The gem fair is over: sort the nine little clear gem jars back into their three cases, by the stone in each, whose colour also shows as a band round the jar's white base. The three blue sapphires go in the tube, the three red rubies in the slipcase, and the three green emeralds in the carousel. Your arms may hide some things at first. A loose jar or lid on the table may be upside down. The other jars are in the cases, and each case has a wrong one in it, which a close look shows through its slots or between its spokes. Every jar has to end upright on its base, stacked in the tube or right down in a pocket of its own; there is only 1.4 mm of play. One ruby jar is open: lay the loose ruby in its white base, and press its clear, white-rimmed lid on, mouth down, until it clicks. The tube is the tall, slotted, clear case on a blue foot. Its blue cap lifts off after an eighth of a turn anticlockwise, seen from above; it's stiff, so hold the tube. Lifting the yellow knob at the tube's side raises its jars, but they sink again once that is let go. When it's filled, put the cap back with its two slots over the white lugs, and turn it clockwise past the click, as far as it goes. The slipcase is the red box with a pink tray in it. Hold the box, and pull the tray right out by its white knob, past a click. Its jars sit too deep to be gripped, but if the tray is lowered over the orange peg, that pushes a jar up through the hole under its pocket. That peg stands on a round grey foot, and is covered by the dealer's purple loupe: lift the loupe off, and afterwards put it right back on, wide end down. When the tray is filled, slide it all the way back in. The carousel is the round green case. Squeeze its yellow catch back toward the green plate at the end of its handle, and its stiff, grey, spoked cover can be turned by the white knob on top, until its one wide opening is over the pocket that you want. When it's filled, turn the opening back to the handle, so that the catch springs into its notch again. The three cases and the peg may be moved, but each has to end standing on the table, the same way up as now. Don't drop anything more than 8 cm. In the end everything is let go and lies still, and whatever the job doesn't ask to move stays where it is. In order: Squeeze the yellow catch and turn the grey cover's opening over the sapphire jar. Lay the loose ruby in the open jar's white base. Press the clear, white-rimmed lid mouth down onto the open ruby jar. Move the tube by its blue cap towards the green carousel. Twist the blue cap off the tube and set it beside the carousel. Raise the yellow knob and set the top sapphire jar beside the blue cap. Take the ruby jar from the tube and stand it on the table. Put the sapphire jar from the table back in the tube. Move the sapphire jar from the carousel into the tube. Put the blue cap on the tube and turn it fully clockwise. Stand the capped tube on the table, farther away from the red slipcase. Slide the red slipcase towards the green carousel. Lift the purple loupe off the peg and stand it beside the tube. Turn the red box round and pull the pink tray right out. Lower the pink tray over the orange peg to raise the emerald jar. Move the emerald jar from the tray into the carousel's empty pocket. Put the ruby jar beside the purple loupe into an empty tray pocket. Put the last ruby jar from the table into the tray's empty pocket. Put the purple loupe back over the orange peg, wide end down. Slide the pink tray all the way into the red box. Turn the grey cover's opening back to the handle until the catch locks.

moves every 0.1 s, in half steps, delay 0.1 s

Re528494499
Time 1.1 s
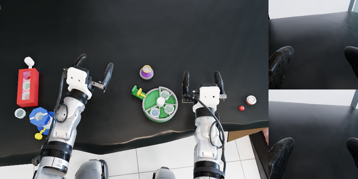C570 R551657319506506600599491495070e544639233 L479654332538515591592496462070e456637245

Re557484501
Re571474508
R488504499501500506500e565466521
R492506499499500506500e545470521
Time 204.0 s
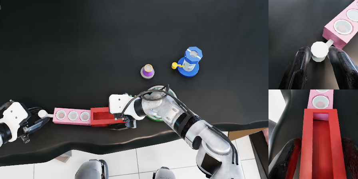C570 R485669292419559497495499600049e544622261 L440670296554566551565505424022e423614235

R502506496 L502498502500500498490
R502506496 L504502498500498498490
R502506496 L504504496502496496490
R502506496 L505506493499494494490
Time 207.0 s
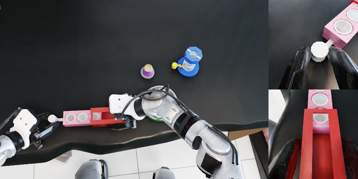C570 R485669292419559497495499600049e544622261 L449672293555562556573499431022e423616230

R502506496 L564500500
R502506496 L544500501
R502506496 L540500501
R502506496 L538500502
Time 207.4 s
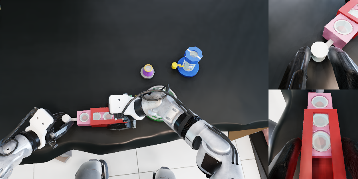C570 R485669292419559496495499600049e544622261 L457672293554562556573498431022e424616230

R504506498 L540500501
R502506496 L530500502
R502506498 L524500501
R502506498 L522500501
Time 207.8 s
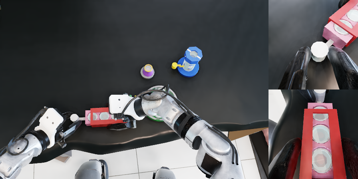C570 R485669292419559496495499600049e544622261 L463673293554562556573498431022e424618231

R504506498 L522498501
R504506498 L520498500
R504506498 L516498500
R502506498 L518500500
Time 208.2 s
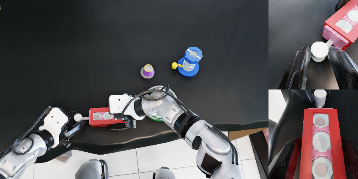C570 R485669292419559496495499600049e544622261 L465672293554563557573499432022e425618231

R502506498 L522500499
R504506498 L516498500
R504506498 L516498500
R502506496 L514498500
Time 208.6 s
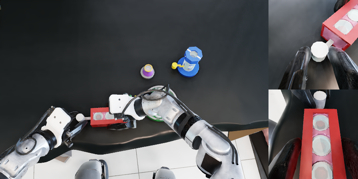C570 R485669292419559496495499600049e544622261 L466673293553563557573499432022e425619231

R502506496 L514498500
R502506496 L514498498
R502506496 L514498498
R502506496 L514498498
R502506496 L514498498
R502506496 L514498498
R502506496 L506498499
R502506496 L500498498
R502506496500500498521 L500498498502502498519
R502506496500500498521 L500496500502502498519
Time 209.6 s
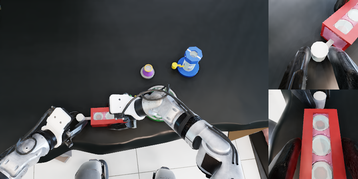C570 R486670292420559496495499600051e544622261 L466673293554563556573499432023e425619231

R500504496498500498517 L500498500500500500515
R496492504 L498502498
R496492504 L496504498
R499492506 L496504498
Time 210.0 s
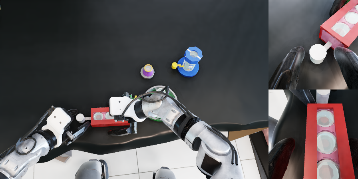C570 R486671291421561495495501600069e544622261 L467672293555562556572499431040e425618231

R498494504 L496502498
R502464504 L491476495
R504434502 L489448489
R554434510500506498471 L552450510490476501495
